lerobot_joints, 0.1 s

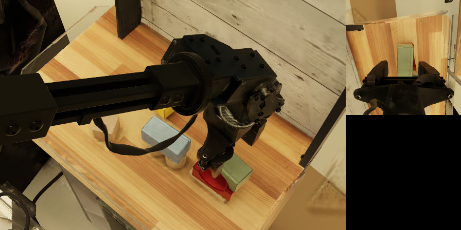R joints -19 8 23 1 61 -103, 283 -96 97, -2 0 -100, -99 12 2, 51. Camera 66 -189 615, 36 30 -89, 64 -77 0
{"j1.pos": -19.1, "j2.pos": 7.9, "j3.pos": 22.7, "j4.pos": 1.4, "j5.pos": 60.7, "j6.pos": -103.5, "grip.pos": 99}

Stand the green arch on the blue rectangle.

{"j1.pos": -19.8, "j2.pos": 7.8, "j3.pos": 22.6, "j4.pos": 1.6, "j5.pos": 61.2, "j6.pos": -104.1, "grip.pos": 100}
